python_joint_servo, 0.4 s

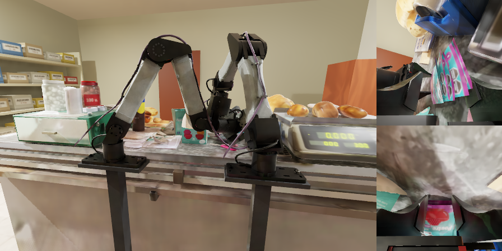R joints 18 117 83 -47 -5 -25, 364 -111 16, 11 13 -98, 69 -72 -2, 50. L joints -67 120 47 61 -28 46, 278 -178 55, 76 -62 -19, -51 -39 -77, 77. Camera -476 -106 243, 96 18 -22, 18 -98 0
right.servo_j([0.314, 2.050, 1.454, -0.826, -0.095, -0.442])
right.gripper.move(0.050)
left.servo_j([-1.177, 2.101, 0.819, 1.069, -0.487, 0.798])
left.gripper.move(0.077)

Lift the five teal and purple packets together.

right.servo_j([0.329, 2.058, 1.473, -0.909, -0.043, -0.466])
left.servo_j([-1.136, 2.030, 0.764, 1.127, -0.448, 0.705])
left.gripper.move(0.078)
